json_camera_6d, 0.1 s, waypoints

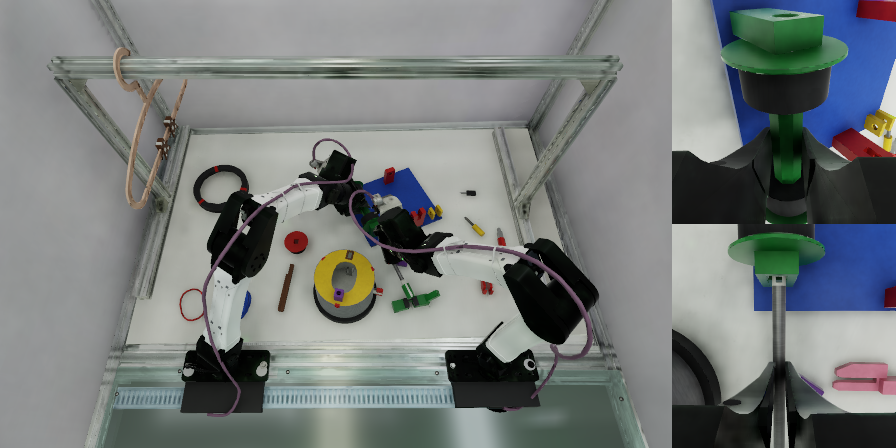R 134 62 1015, -23 -16 96, 92 -36 16, 10. L 72 -52 1089, 40 0 92, 75 -58 -32, 22. Camera 969, -4 -51 -86
{"right": {"position": [0.134, 0.062, 1.015], "rotation": [-0.316, -0.922, -0.224, 0.921, -0.355, 0.161], "gripper": 0.010}, "left": {"position": [0.072, -0.052, 1.089], "rotation": [-0.528, -0.817, 0.230, 0.751, -0.576, -0.324], "gripper": 0.022}}

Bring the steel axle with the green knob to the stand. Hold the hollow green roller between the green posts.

{"right": {"position": [0.134, 0.059, 1.013], "rotation": [-0.346, -0.931, -0.118, 0.917, -0.362, 0.167], "gripper": 0.000}, "left": {"position": [0.074, -0.052, 1.089], "rotation": [-0.521, -0.820, 0.236, 0.749, -0.572, -0.334], "gripper": 0.009}}
